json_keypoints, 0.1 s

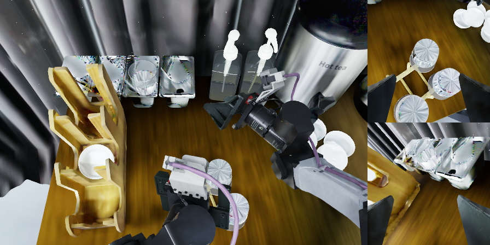R 450 -92 222, 80 60 0, 52 -69 -50, 87. L 230 -22 234, 82 -43 -38, -37 -90 21, 87. Camera 50 36 812, 51 -5 -86, -9 -100 0
{"right": {"points": [354.2, -163.4, 221.9, 422.5, -54.4, 248.4, 478.1, -128.7, 195.2]}, "left": {"points": [131.6, 29.4, 279.0, 210.0, -70.3, 245.0, 250.0, 26.0, 222.4]}}

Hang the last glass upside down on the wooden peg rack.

{"right": {"points": [376.3, -127.4, 208.5, 448.0, -19.1, 228.5, 503.7, -101.6, 189.3]}, "left": {"points": [132.5, 52.0, 286.9, 222.3, -42.1, 268.7, 253.8, 54.9, 236.5]}}
